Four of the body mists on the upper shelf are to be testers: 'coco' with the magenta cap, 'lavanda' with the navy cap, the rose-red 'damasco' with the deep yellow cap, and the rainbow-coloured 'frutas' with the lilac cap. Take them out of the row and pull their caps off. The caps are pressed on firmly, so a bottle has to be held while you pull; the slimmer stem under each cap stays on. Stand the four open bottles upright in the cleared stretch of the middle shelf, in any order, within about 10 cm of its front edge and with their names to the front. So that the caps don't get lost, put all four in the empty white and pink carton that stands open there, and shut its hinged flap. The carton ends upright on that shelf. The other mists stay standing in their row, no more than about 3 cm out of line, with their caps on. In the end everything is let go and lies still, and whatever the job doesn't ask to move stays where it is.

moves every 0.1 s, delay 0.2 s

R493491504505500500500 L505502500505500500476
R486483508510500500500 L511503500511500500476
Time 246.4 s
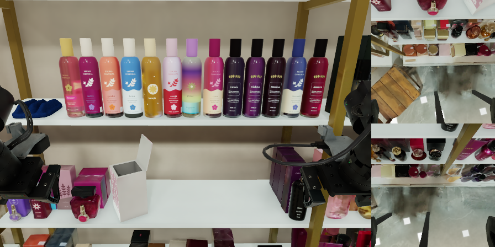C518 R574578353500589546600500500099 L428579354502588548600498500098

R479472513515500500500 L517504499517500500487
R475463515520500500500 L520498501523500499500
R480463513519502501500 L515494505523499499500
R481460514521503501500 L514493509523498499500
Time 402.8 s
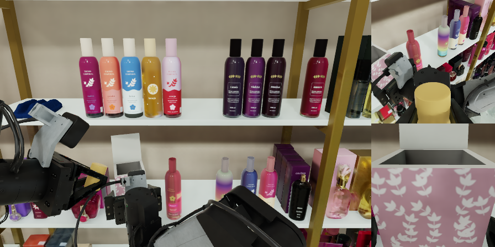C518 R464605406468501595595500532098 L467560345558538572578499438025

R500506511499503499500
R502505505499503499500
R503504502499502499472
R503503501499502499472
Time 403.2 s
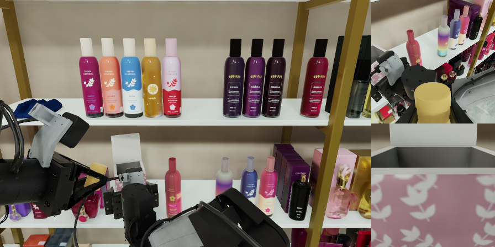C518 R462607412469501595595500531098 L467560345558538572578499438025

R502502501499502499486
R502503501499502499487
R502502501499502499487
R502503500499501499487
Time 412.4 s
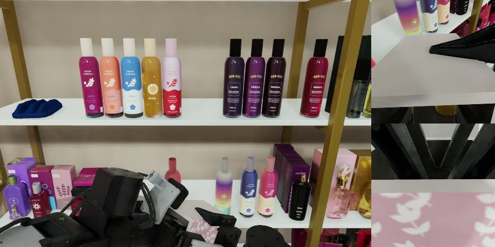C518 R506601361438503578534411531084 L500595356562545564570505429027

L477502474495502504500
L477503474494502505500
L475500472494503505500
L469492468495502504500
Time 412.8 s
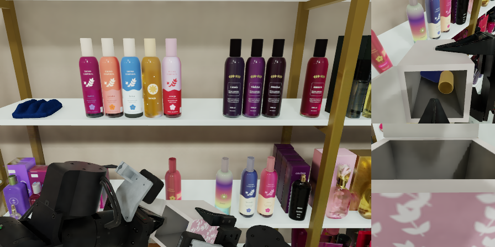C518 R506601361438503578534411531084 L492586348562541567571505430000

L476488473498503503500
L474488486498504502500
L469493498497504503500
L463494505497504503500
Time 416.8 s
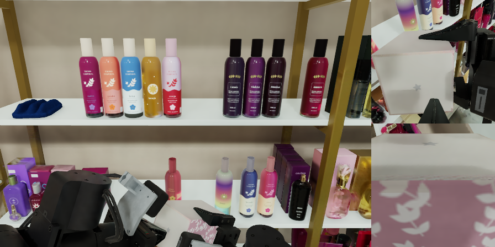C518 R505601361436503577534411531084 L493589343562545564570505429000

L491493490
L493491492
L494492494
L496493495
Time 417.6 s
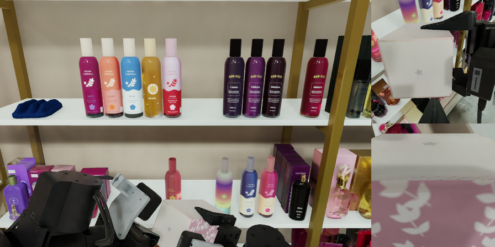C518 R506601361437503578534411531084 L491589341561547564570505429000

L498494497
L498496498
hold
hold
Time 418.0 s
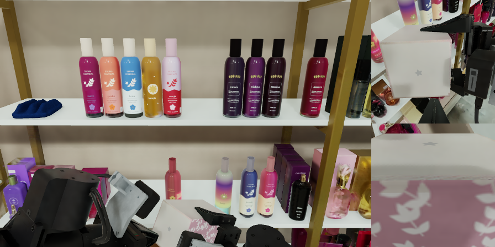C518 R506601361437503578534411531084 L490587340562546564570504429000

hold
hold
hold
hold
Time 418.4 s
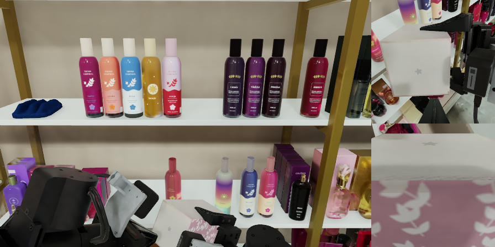C518 R506601361437503578534411531084 L490587339562547563570504428000

R493500504497502504490 L491494495501500500540
R487500508494504508490 L482487488501499499540
R481499513491506513490 L471480489501497499540
R478496513490506516490 L465477491500496498540
R481493512492507517490 L467484495498495499540
R483490513492508519490 L469491497496496500533
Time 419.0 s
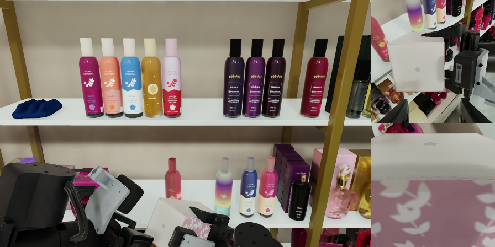C518 R502602364439505579539415535084 L483581337561543567572505431055

R483490514492509520490 L470493497495497500517
R483491513491509519490 L470491499496497499507
R480491514490510521490 L472487498496498498500
R477492516488510523490 L473488498496500498500
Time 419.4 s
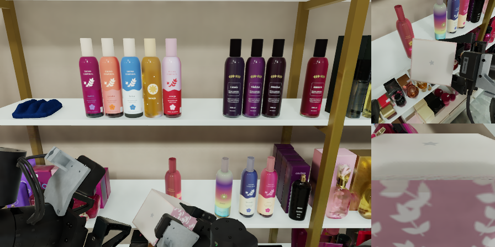C518 R495602368444505582552425540084 L469574339553542574580504441097

R483496512490508518490 L485495498496502498500
R483499513488509518490 L491499497496504498500
R482502514486510519490 L495500496495505497500
R474504517484510521490 L494499498496503498500
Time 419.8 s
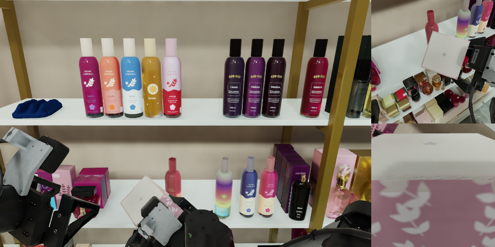C518 R487598372449502586568439541084 L458568340546541579585503448097

R471507517482510522490 L500501498497504498500
R472510516481510522490 L507506497497505498500
R473512516480511522490 L506506497497504498500
R473513517480511522490 L505505499498503499500
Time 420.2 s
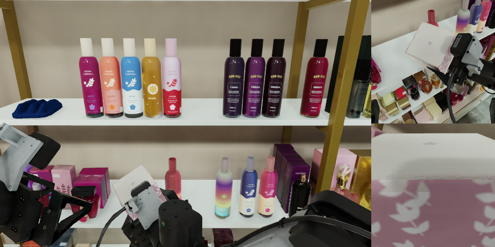C518 R478595378456502590582460541084 L455566340547542578585502447097

R473514516480511521490 L504505499498502499500
R478517524482509517490 L503505500498502499500
R483521531485508512490 L502505500
R491523527488506507490 L501505500
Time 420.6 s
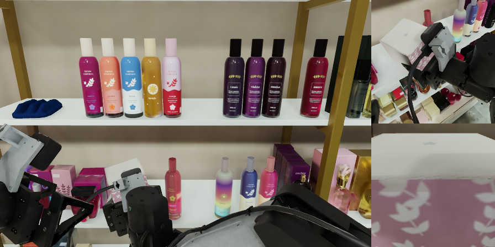C518 R468594385463506593592486538084 L456566339549542577584501446097

R496525531490504503490 L500505501
R501525536492503500490 L500504501
R500519530495502499490 L499503501
R498517531496501499490
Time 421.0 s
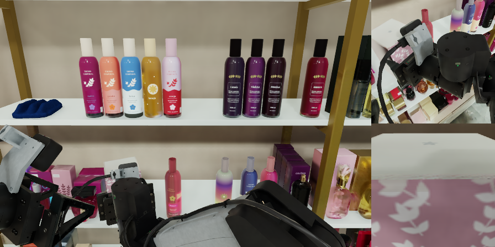C518 R463597394466510594594498534084 L457567339550542576583500445097

R495516531496499499490
R492512524497498499490
R491516520497497499490
R494521519496498498490
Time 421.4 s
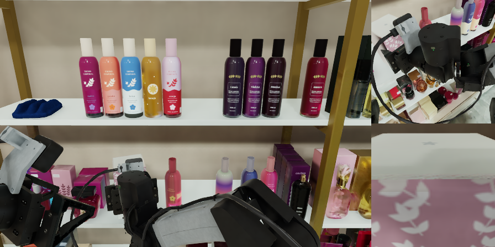C518 R464600406469511595595499531084 L457567339550543575583500444097

R495524515496499498490
R497526508496499498490
R499525501497499498490
R498521499
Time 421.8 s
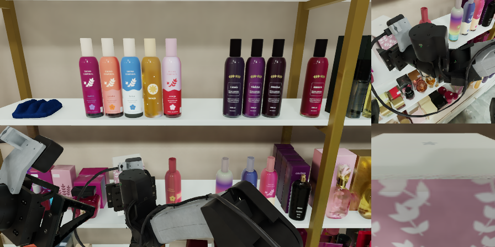C518 R462604412468512594595500532084 L457567339550543575583500444097

R498514498
R499508497
R499507497498500500515
R500507497498500500515
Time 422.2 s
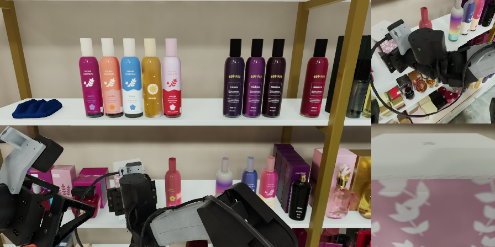C518 R462607413468513594595499533084 L457567339550543575583500444097

R500508497498500499512
R502525496493500494500
R502538495489500491500
R502542495488500489500
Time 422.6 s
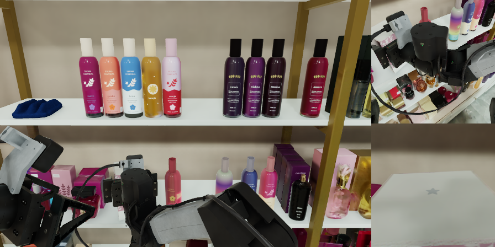C518 R461598414467502594594504533097 L457567339550543575583500444097

R503542496488500489500
R504542496488500489500
R508534483489500490500
R511520471491500492500
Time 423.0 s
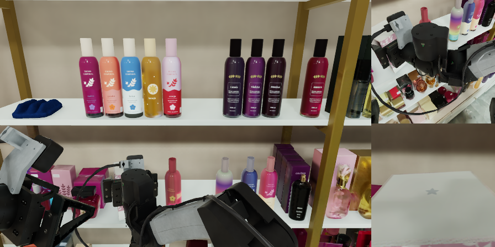C518 R461600414467503594594504533097 L457567339550543575583500444097

R513504461494500494500
R509488456497500497500
R508484455
R505492470
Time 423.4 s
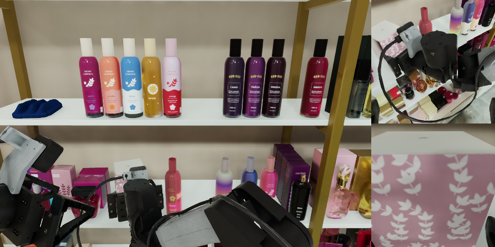C518 R466606405468513594594500533097 L457567339550543575583500444097

R504498471498501498500
R503503471498502497500
R503505467497501497500
R500499469498501498500
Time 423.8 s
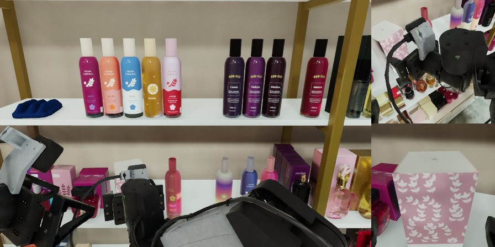C518 R467599394467511594594501533097 L457567339550543575583500444097

R501498481
R503501486498502498500
R503506487498502496500
R502508485497501496500
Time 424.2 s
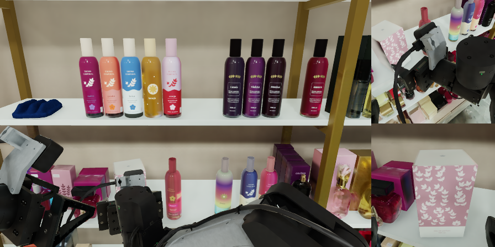C518 R467597386466511594594502534097 L457567339550543575583500444097

R500506486497501496500
R500505487498501496500
R501507489497501496500
R501509489497501495500
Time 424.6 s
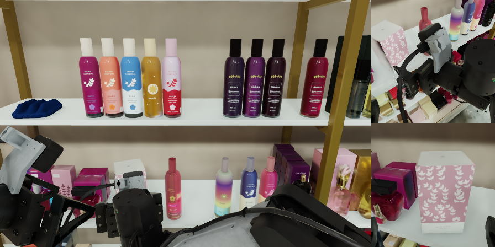C518 R467595382467510594594502533097 L457567339550543575583500444097

R501509489497500495500
R501510491497500495500
R501511493497500495500
R500512496497501495500
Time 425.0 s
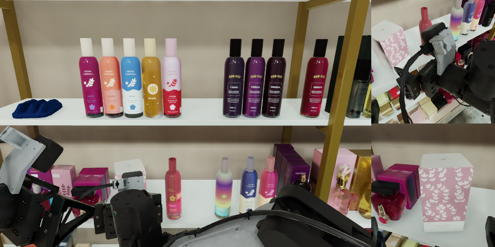C518 R467594379467510594594503533097 L457567339550543575583500444097

R500513496497501495500
R500512496497500495500
R499512497497500495500
R499512497497500495500
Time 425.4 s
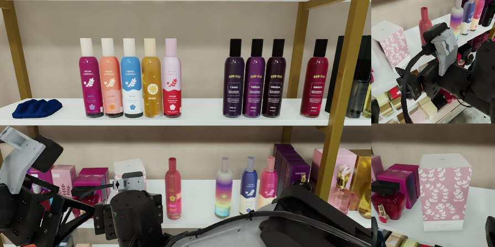C518 R468594379468510594595503532097 L457567339550543575583500444097

R500509498497500496500
R500506499498500497500
R500503500
hold
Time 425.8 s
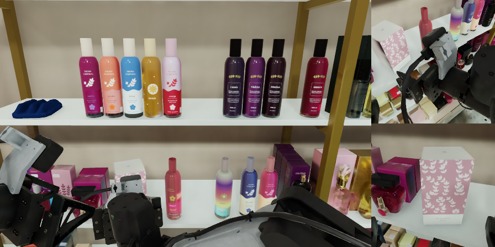C518 R468597378468513594595500533097 L457567339550543575583500444097

hold
R500497501
R500497501
R500497501
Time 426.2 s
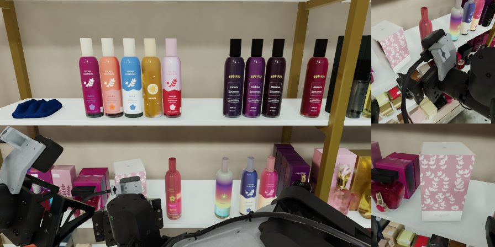C518 R468598378468515594595498533097 L457567339550543575583500444097

R500497501
R499497501
R499497501
R499497501
R500497501
R500497501
R500498501
R499498501
R499498501
R500498501
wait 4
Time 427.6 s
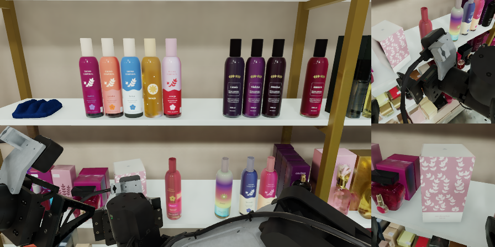C518 R467597378468514594595499533098 L457567339550543575583500444097

done
